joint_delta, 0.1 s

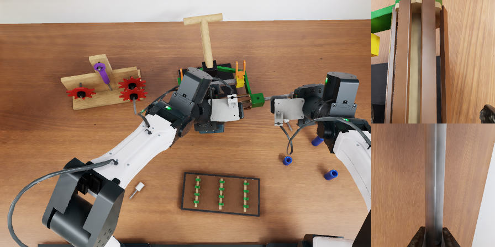R joints -5 87 51 -11 -13 -99, 404 -239 129, 69 18 -70, 70 10 71, 10. L joints -32 101 68 -15 16 54, 370 -41 131, 39 -59 -71, -90 -10 -42, 73. Camera 25 41 881, 37 2 -93, 0 -100 -2

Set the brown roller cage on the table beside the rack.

R500500500500500500490 L496516512517495484501
